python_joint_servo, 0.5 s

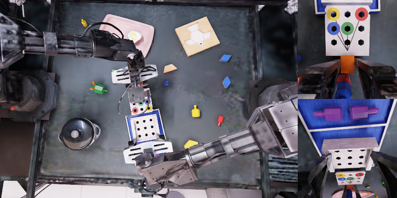R joints 24 36 -16 -16 72 -72, -145 12 43, 25 7 -97, -21 98 2, 68. L joints 14 21 12 -18 58 101, 49 53 35, -26 -5 -97, -21 98 0, 26. Camera -104 4 708, 15 1 -99, 4 -100 0
right.servo_j([0.423, 0.621, -0.279, -0.284, 1.260, -1.258])
right.gripper.move(0.068)
left.servo_j([0.249, 0.371, 0.210, -0.311, 1.016, 1.759])
left.gripper.move(0.026)

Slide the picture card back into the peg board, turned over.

right.servo_j([0.427, 0.630, -0.274, -0.282, 1.262, -1.259])
left.servo_j([0.216, 0.363, 0.225, -0.319, 0.990, 1.727])
left.gripper.move(0.015)
